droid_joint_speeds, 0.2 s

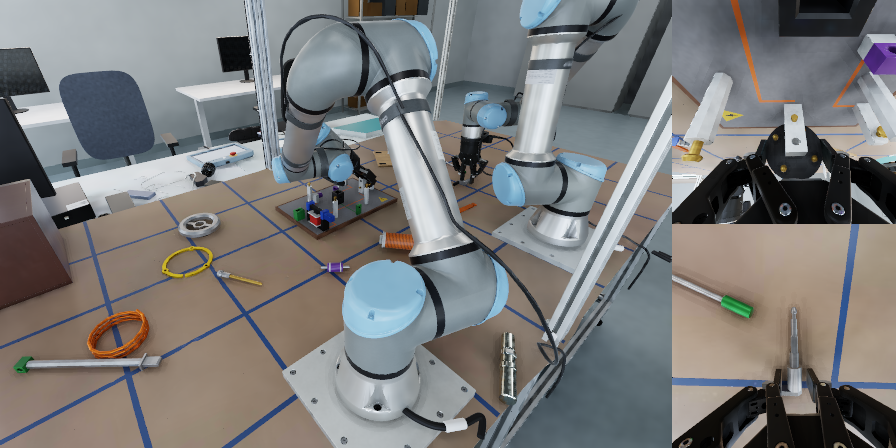R joints 54 -83 135 -139 -93 49, 375 -500 18, -10 -1 -100, -99 -10 10, 35. L joints -108 -130 -98 -23 49 243, 569 -141 60, 3 -71 -70, 100 3 1, 70. Camera -235 641 579, 66 -52 -54, -63 -78 -1

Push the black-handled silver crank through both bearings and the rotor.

[0.00, 0.00, 0.00, 0.00, 0.00, 0.00, 0.61, 0.00, 0.00, 0.00, 0.00, 0.00, 0.00, 0.65]
